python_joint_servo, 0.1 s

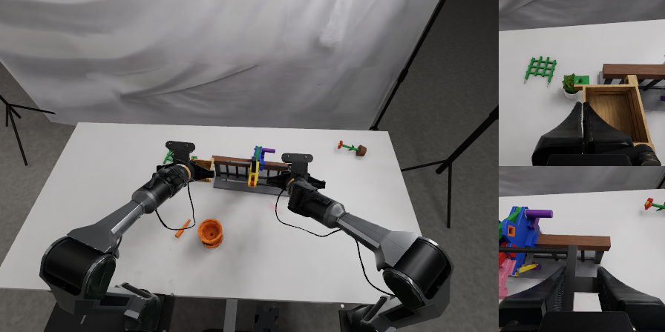R joints 28 96 -64 -52 40 81, 372 -95 192, 72 -1 -69, -3 -100 -2, 33. L joints -17 86 -53 31 24 -40, 386 221 193, 69 0 -73, -3 -100 -3, 3. Camera -98 10 910, 57 4 -82, 6 -100 0
right.servo_j([0.480, 1.667, -1.110, -0.902, 0.700, 1.409])
right.gripper.move(0.033)
left.servo_j([-0.293, 1.506, -0.924, 0.544, 0.420, -0.697])
left.gripper.move(0.003)

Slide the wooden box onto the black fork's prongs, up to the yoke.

right.gripper.move(0.019)
left.servo_j([-0.373, 1.498, -0.922, 0.614, 0.419, -0.813])
left.gripper.move(0.000)
